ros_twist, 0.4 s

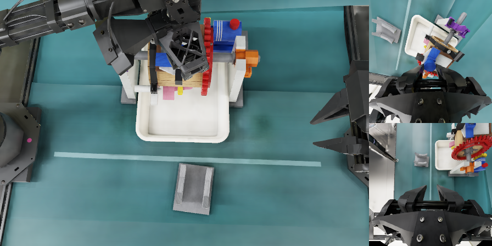R -19 -219 254, 1 57 -82, 100 0 1, 32. L 129 25 248, 9 -1 -100, 89 45 7, 33. Camera -176 0 785, 30 2 -95, 3 -100 -1

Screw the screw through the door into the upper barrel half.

right_twist: {linear: {x: 0.000, y: 0.000, z: 0.000}, angular: {x: 0.00, y: 0.00, z: 0.00}}
right_gripper: {position: 0.033}
left_twist: {linear: {x: 0.000, y: 0.000, z: 0.000}, angular: {x: 0.00, y: 0.00, z: 0.00}}
left_gripper: {position: 0.025}
